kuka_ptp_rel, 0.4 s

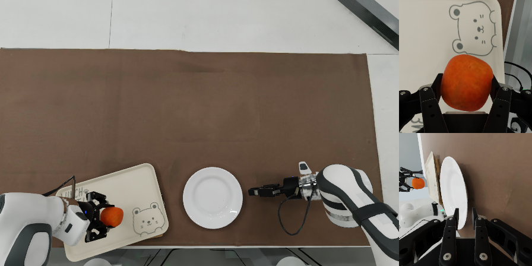R joints 11 -2 -13 -151 64 111 -55, 358 -213 59, -14 86 -50, 7 -49 -87, 27. L joints -6 -33 -5 -157 -27 111 82, 284 278 112, -22 -36 -91, -93 -19 31, 63. Camera 448 0 872, 16 -2 -99, 0 -100 2

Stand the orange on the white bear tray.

R: GRIP(26.4)
L: PTP_REL {A1 2.60, A2 -0.08, A3 4.69, A4 0.40, A5 6.30, A6 -3.25, A7 8.24}
L: GRIP(22.1)
